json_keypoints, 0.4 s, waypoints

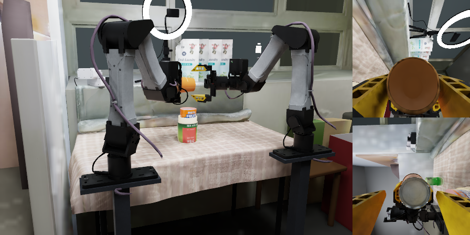R 344 -52 230, 40 92 0, 0 0 -100, 93. L 347 32 223, 91 -41 -2, 1 -2 100, 72. Camera -745 411 353, 92 -33 -22, -33 -94 0
{"right": {"points": [295.7, -161.9, 229.5, 344.2, -52.3, 286.6, 343.9, -51.8, 173.2]}, "left": {"points": [237.9, 81.6, 225.3, 347.7, 31.6, 269.2, 346.8, 32.9, 177.7]}}

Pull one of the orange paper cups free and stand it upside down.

{"right": {"points": [297.7, -149.4, 226.6, 349.0, -40.3, 282.3, 346.5, -40.3, 168.8]}, "left": {"points": [237.6, 81.0, 222.9, 347.6, 30.8, 265.5, 346.3, 32.4, 175.5]}}
